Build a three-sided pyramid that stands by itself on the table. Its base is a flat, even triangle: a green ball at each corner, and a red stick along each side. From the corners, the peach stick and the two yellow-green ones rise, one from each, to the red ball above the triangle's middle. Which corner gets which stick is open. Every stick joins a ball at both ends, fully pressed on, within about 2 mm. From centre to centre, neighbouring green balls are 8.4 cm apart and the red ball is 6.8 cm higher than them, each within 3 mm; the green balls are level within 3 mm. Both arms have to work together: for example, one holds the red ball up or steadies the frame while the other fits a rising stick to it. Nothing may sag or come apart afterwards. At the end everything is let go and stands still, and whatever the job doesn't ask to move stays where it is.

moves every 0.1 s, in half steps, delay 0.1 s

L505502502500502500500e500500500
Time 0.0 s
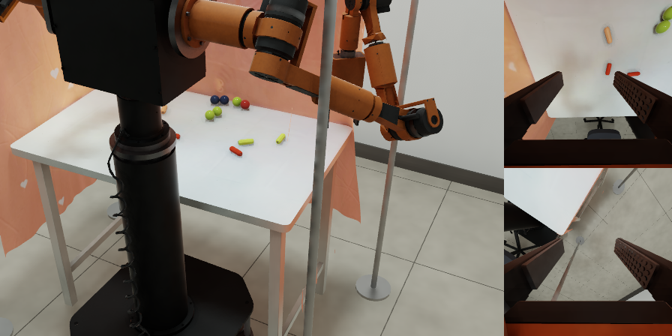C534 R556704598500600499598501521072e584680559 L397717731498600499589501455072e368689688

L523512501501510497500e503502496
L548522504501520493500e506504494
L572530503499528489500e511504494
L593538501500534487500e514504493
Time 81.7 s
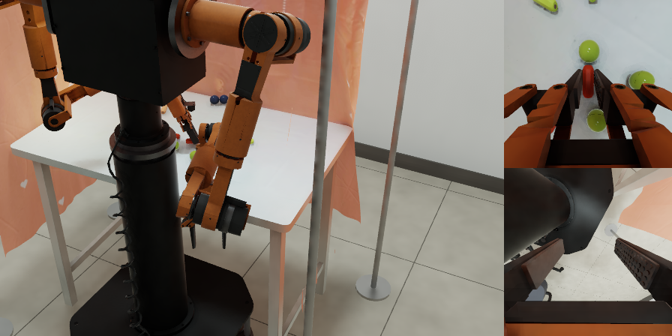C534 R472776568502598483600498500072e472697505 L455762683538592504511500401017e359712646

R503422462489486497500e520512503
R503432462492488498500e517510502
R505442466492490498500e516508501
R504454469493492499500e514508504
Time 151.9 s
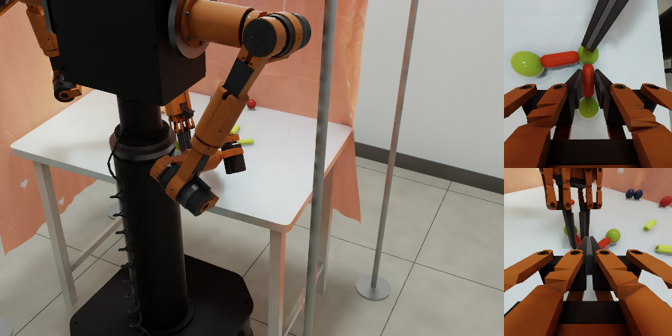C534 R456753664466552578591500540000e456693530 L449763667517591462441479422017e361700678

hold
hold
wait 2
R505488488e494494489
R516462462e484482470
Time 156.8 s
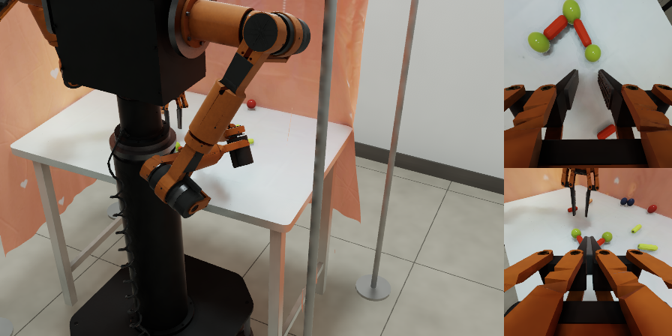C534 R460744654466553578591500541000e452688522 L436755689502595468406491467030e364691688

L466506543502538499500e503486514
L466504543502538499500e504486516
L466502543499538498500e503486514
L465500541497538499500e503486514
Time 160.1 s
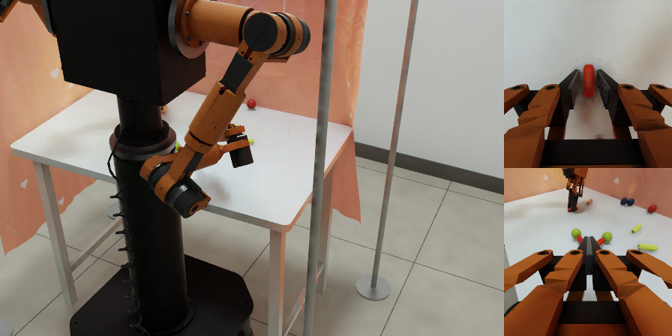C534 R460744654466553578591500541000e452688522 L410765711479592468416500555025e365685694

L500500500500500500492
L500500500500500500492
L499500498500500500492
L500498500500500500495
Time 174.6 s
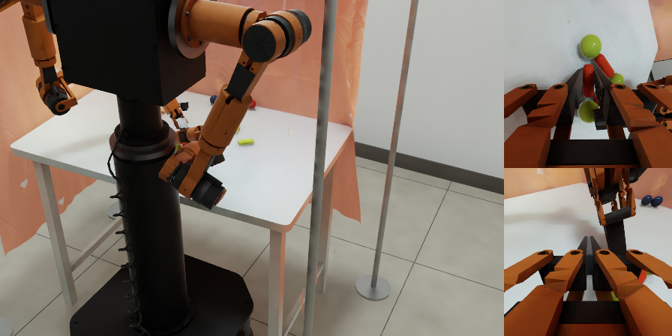C534 R439757677466551579592500540000e459697536 L452764679550578461522445419017e351707664

R500506496 L495500498
R500504496 L495502498
R499504498 L495502498
R501504497 L495500498
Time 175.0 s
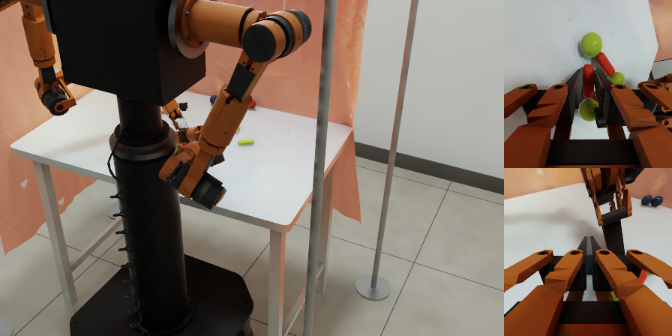C534 R439757677466551579592500540000e459697536 L452764679550577461522445419017e351707663

R501504497 L495500498
R499506498 L496502497
R499504498 L497500499
R501504497 L495500498
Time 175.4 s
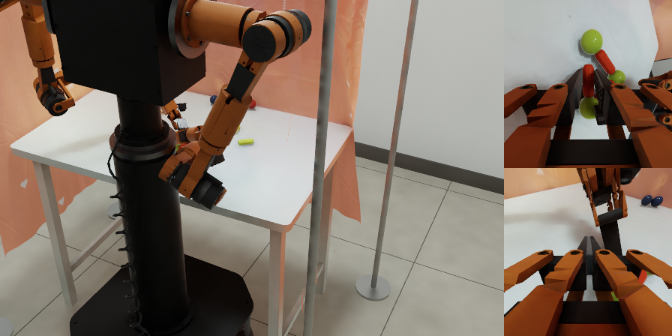C534 R439757677466551579592500540000e459697536 L451764679550577461522445419017e350707663

R501504497
R501504497
R501504497
R501504497
R502504499
R502504499
R501504497
R501504497
R501504497
R501504497
R502506499
R502506499
R501504497
R501504497
R501504497
R501504497 L503500501
R501504497 L504498500
R502504499 L504498500
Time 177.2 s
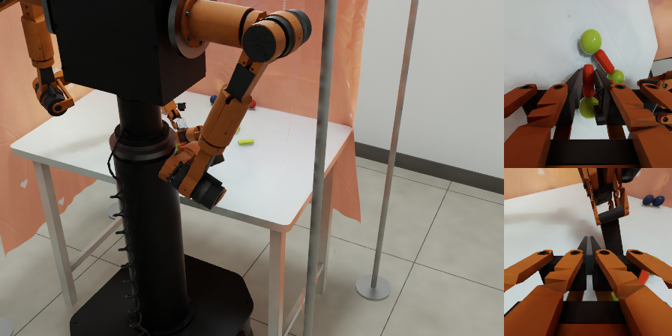C534 R439757677465551579592500540000e459697536 L451764679550577461522445419017e350707663

R502504499 L505498502
R501504497 L505496502
R501504497 L505496502
R501504497 L504498500
R501504497
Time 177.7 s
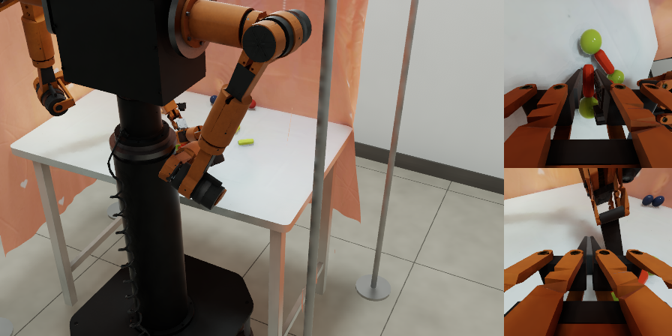C534 R439757677465551579592500540000e459697536 L451764679550578461522445419017e350707663

R501504497
R502504499
R502504499
R501504497
R501504497
R501504497
R499504498
R499506498
R501504497
R501504497
R501504497
R501504497
R499504498 L500498500
R499504498 L498494501
R501504497
R501504497
R499504498
R499504498
R501504497
R501504497
R499504498
R499504498
R501504497
R501504497
R499504498
R499504498
R501504497
R501492497e498500496
R499470498e496498493
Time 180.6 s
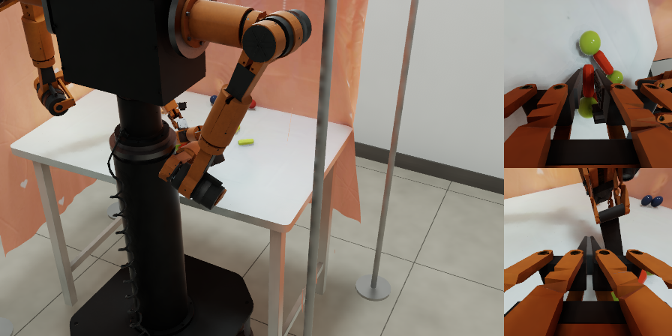C534 R439757677466552579592500540000e459697536 L451763679550577461522445420017e350707663

R499466498e498498492
R499480498e498500496
hold
hold
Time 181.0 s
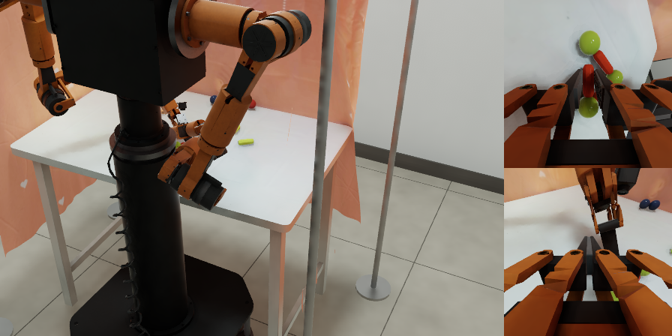C534 R439753676466552578592500540000e458696534 L451763679550577461522445420017e350707663

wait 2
R499490480e491492482
R501470445e473474449
R500466436e470468443
R497484465e484482470
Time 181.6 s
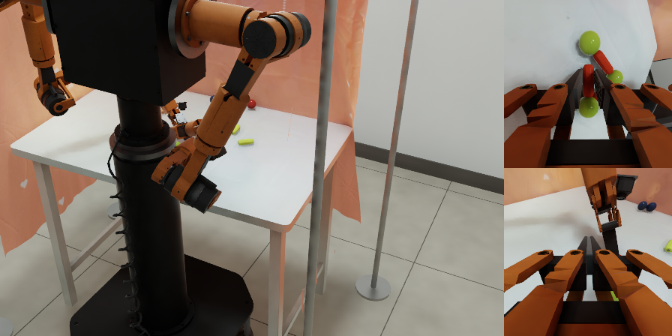C534 R439748667466552578592500540000e456693529 L451763679550577461522445420017e350707663

R498498492
hold
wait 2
R518500504e502504508
R560496516e511512526
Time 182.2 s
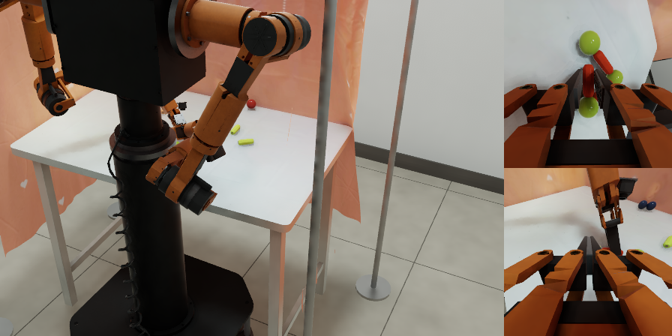C534 R440748667466553578591500541000e455693528 L451763679550577461522445420017e350707663

R606490525e522522545
R629482529e530526557
R616478522e529522555
R575482514e520514537
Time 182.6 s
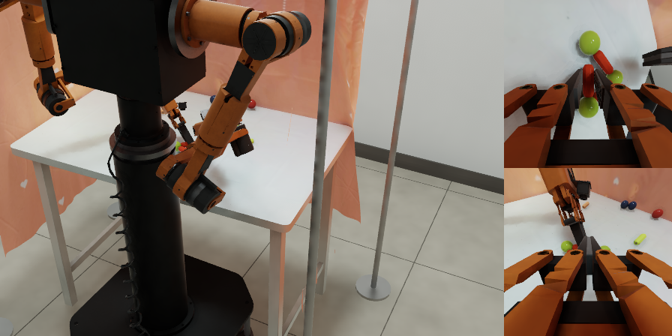C534 R464745672466553578591500540000e459696535 L451763679550577461522445420017e350707663

R531492506e508506516
R507498501
hold
hold
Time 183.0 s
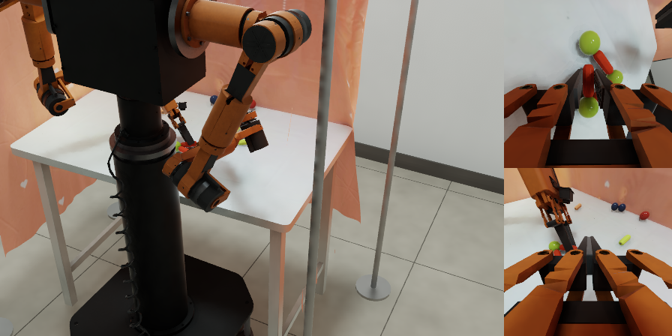C534 R468744673466552578591500540000e462698540 L451763679550577461522445420017e350707663

hold
R494512514e505502509
R481538542e514510527
R474556559e522514541
R480544547e518510534
R491518521e508504516
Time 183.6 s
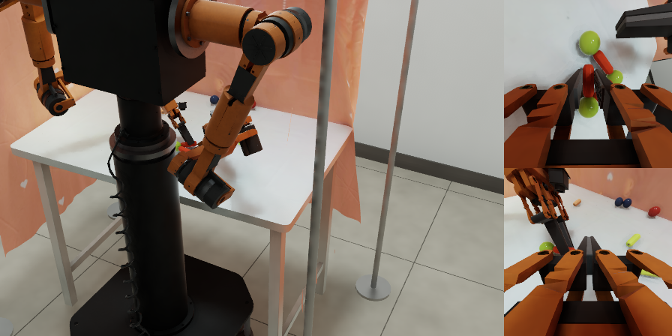C534 R463753681466553578591500540000e464699544 L451763679550577461522445420017e350707663

R498504505
hold
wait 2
R500510500e501500502
R500532500e503500505
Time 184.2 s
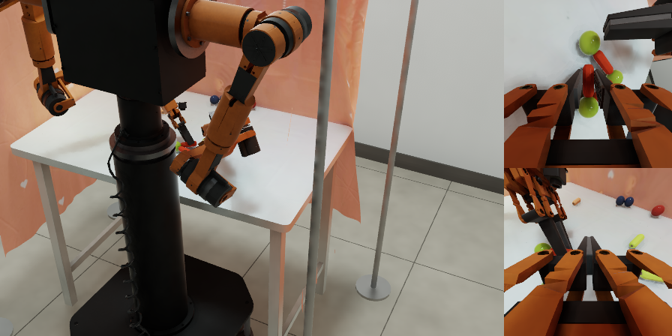C534 R463754682465553578591500541000e464699546 L451763679550577461522445420017e350707663

R500536500e504500507
R500518500e502500504
R502506499
R501506497
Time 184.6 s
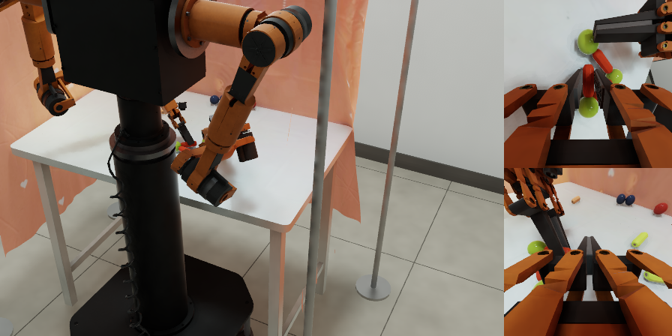C534 R463757683465551579591500540000e465700547 L451763679550577461522445420017e351707663

R501504497
R501504497
R501504497
R499504498
R501504497
R501506497
R501506497
R501504497
R501504497
R501504497
R501504497
R501504497 L505500502e505500502
R499504498 L515502503e514498504
R501504497 L516500505e514498506
R501504497 L508498502e508498502
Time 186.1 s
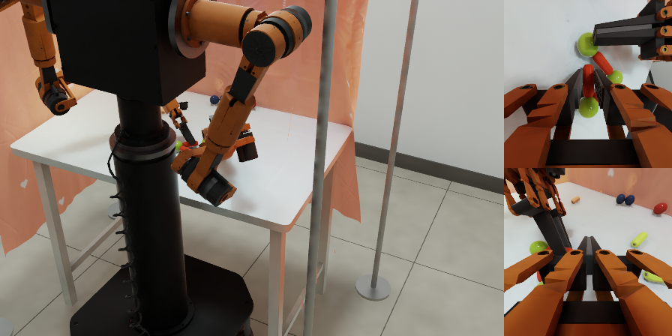C534 R463757683466551579592500540000e465700547 L453763679550577461522445420017e352707664

R502504499
R501506497
R501504497
R501504497
R499504498
R499504498
R501504497
R501504497
R501504497
R501504497
R499504498
R501506497
R501506497
R499504498
R501504497 L503502501
R501504497 L503504501
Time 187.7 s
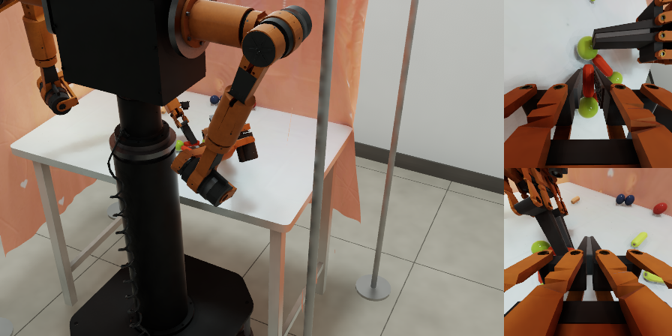C534 R463757683466551579592500540000e465700547 L453763679550577461522445420017e352707664

R501504497
R501504497 L503500501
R501504497 L505500502
R501504497 L505500502
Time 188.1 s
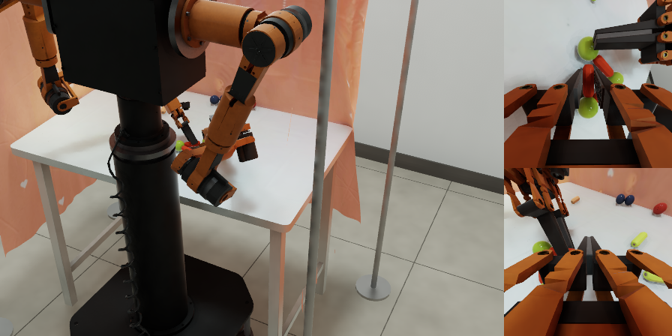C534 R463757683466551579592500540000e465700547 L454763679550577461522445420017e353707664

R499504498 L504498503
R499506498 L503498501
R501506497
R501504497
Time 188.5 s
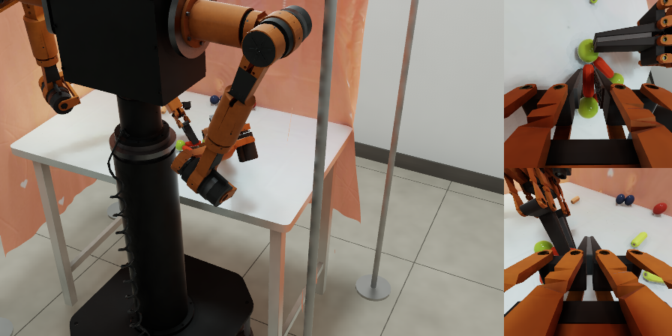C534 R463757684466551579592499540000e465700547 L455763680550577461522445420017e354707664

R501504497
R501504497
R501504497
R499504498
R501506497
R501504497
R499504498
R501506497
R501504497
R501504497
R501504497
R499504498 L503500501
R501506497 L504502500
R501504497 L504502500
R501504497 L504500500
R500506496 L504498503
R498504496 L503500501
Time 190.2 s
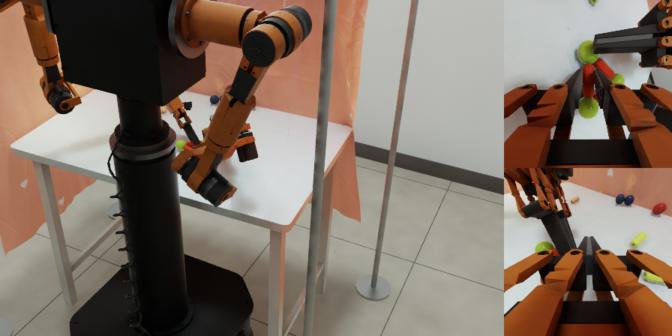C534 R463757684466551579592499540000e465700547 L456763680550578461522445419017e354706665

R499504498 L504500500
R501504497 L505500502
R501504497
R499506498
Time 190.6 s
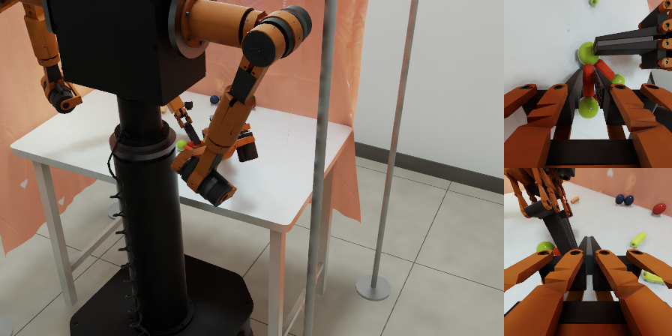C534 R464757684466551579592499540000e465700547 L456764680549578461522445420017e355706665

R499504498
R500504496
R500506496
R499504498
R499504498
R498504496
R499504498
R501506497
R500504496
R498504496
R499504498
R499504498
R498506496 L497500499
R498504496 L495500498
R501504497 L495500498
R501504497 L495500498
R499504498 L495500498
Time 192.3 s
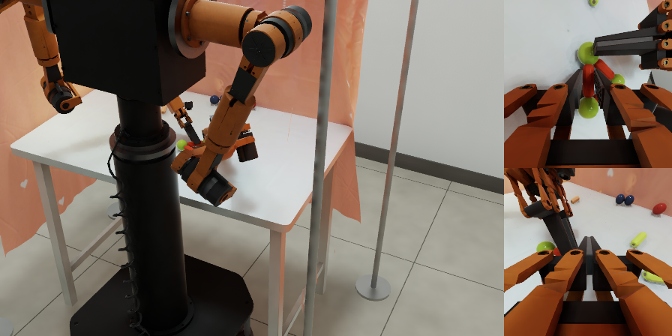C534 R463757683466551579592499540000e465700547 L456763680550578461522445419017e355706665

R499504498 L495500498
R501504497 L496500500
R501506497
R501506497
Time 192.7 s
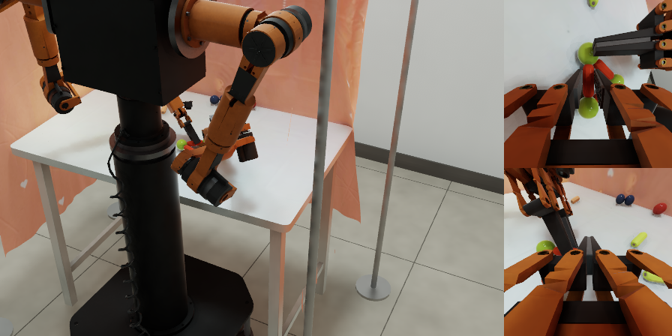C534 R463757683466551579592499540000e465700547 L456763680550577461522445419017e354706665

R501504497
R501504497
R501504497
R501504497
R501504497
R499504498
R501504497
R501504497
R501504497
R501504497
R501504497
R501492497e499500498
R499470498e497498495
R499466498e497498495
R500482500e499500498
hold
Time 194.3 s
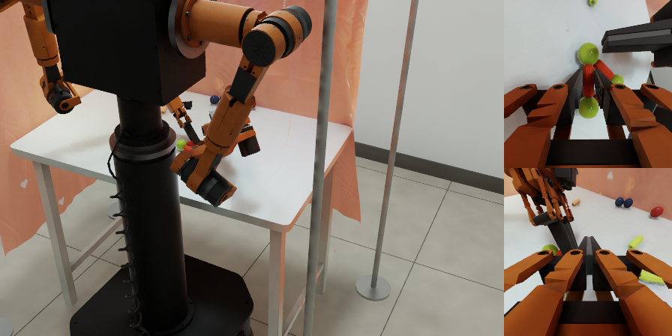C534 R463753683466552578592500540000e464699546 L456763680550577461522445419017e354706665

hold
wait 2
L502500504501506502500
L502500508501512502500
L501498511500512500500
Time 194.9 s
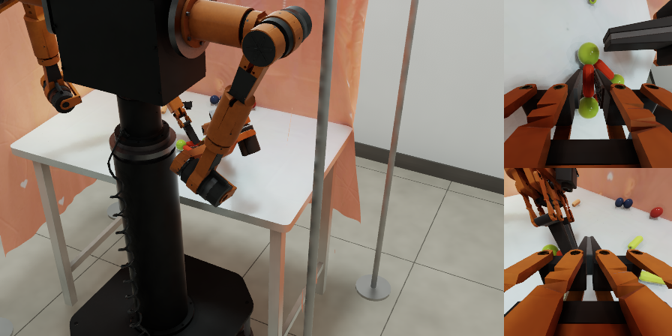C534 R463753683466552578592500540000e464699546 L455763681548578459519446418017e355705667

L500500509500510500500
L502498508500510500500
L502498508500510500500
L502498508500508500500
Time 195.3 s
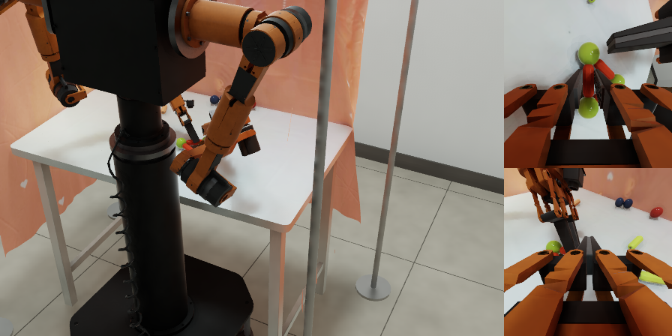C534 R463753683466552578592500540000e464699546 L455763683544578456513446417017e358703672

L503500505500508500500
L503500505500508500500
L501498506500506500500
L501498506500506500500
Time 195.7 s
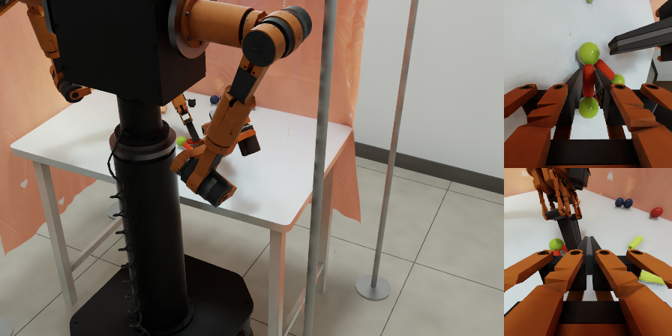C534 R463753683466552578592500540000e464699546 L456763684542578453509446417017e360701675

hold
L502500504500504500500
L502500504500506500500
L502498504500506500500
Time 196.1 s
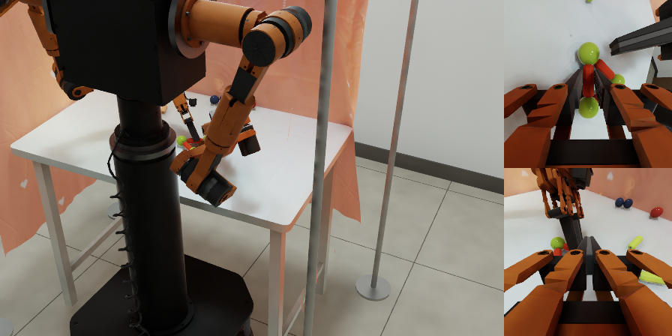C534 R463753683466552578592500540000e464699546 L456763684540578452505445416017e362699677

L500498504500506500500
L500500504500508500500
L501500506500508500500
L503498505500506500500
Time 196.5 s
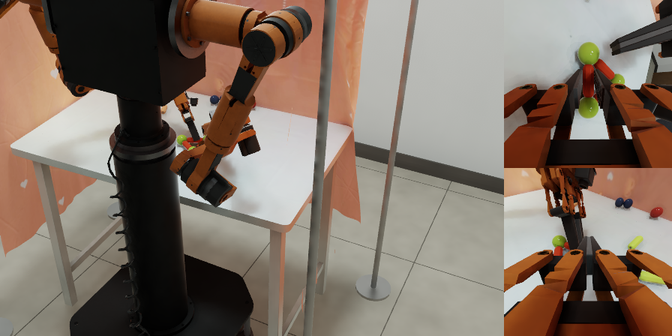C534 R463753683466552578592500540000e464699546 L456763685537578450501445416017e364698679

L502498504500504500500
hold
hold
hold
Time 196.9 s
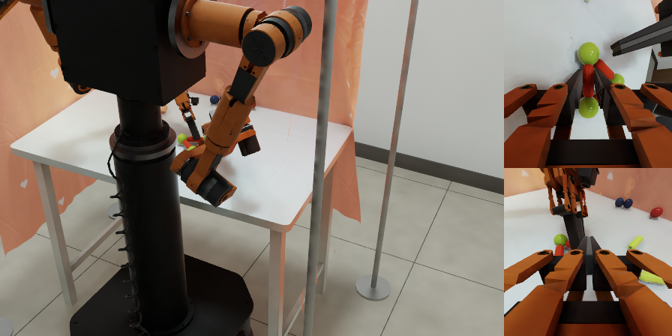C534 R463753683466552578592500540000e464699546 L456763686536578449500445416017e365697680

hold
L500500500500500500514
L500500500500500500511
L500500500500500500509
hold
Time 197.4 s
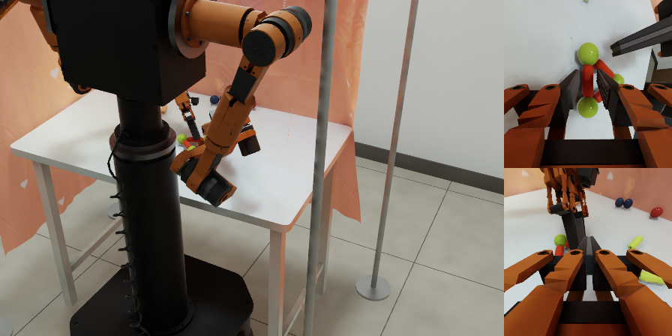C534 R463753683466552578592500540000e464699546 L456763686536578449499445416027e365697681

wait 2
L496490505
L494480510
L493476513
L493474513
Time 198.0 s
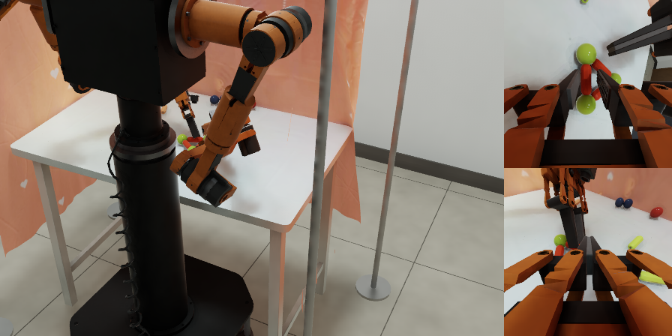C534 R463753683466552578592500540000e464699546 L455760687536578449499445416027e365696682

L492474511
L494476510
L497476506
L499474503
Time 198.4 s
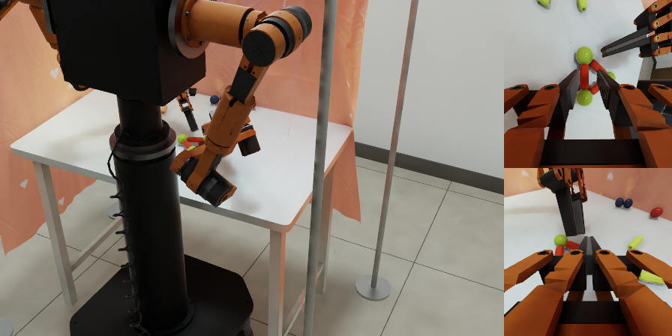C534 R463753683466552578592500540000e464699546 L454755689536578449499445416027e364695683

L500472500
L500472500
L500472500
L498472501
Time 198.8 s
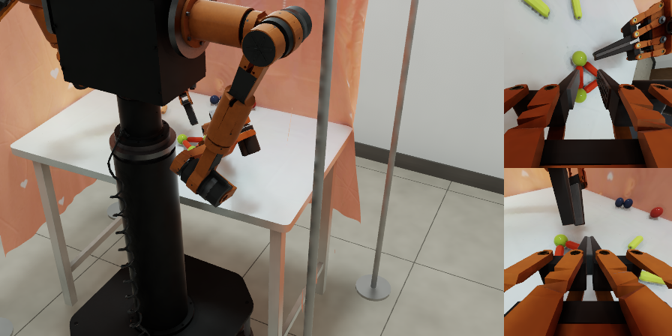C534 R463753683466552578592500540000e464699546 L454749688536578449499445416027e364694684

L498472501
L501482502
L501482502500500500521
L500476500500500500521
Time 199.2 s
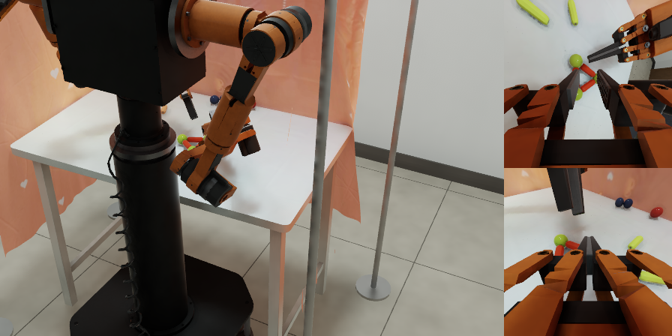C534 R463753683466552578592500540000e464699546 L454744689536578449499445416032e364693686

L500472500501500497516
L500472500500500500505
L500472500
L501470502
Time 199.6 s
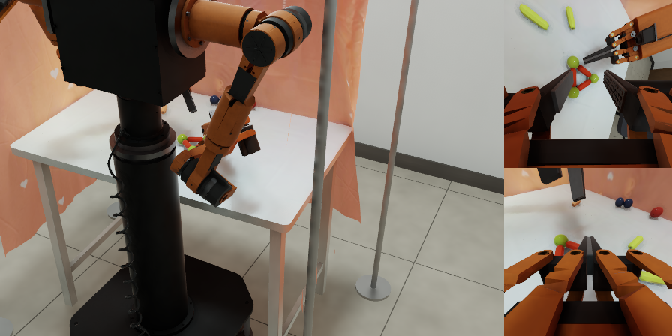C534 R463753683466552578592500540000e464699546 L454738689536578449499445416047e364692687

L501470502
L500482500
L500496500
hold
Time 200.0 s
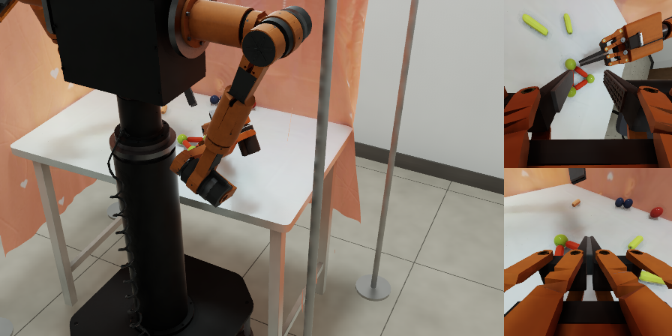C534 R463753683466552578592500540000e464699546 L454734689536578449499446416047e365691688

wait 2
L505504504500498500500e502500499
L512516514503490505500e508500498
L524532528507480512500e516500496
L535546540508472516500e528498494
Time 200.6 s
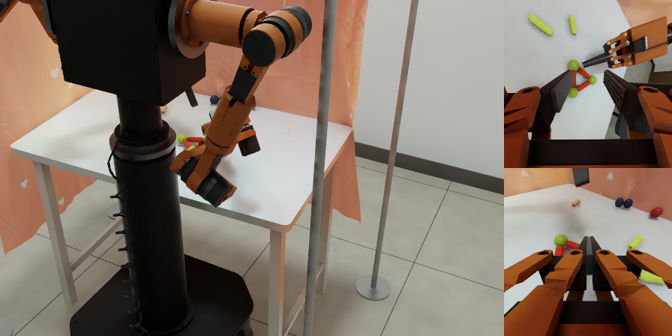C534 R463753683466552578592500540000e464699546 L456738692536580453508447416047e367691687

L541558553512466519500e536498492
L548564565516460521500e543496491
L551564575520456521500e549494490
L550562582524456519500e553492488
